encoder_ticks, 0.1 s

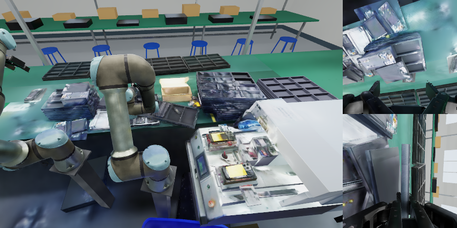R joints 111 -56 121 -218 -96 94, 597 75 880, 86 22 -46, 44 11 89, 14. L joints 129 -120 107 -102 -108 35, 252 542 1182, 49 1 -87, -2 100 0, 88. Camera -339 -409 1566, 71 15 -69, 20 -98 -1
3311,1412,3428,-435,955,3115,14,3519,687,3264,893,817,2450,88

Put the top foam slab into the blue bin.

3311,1403,3431,-429,955,3114,0,3519,687,3264,893,817,2450,88
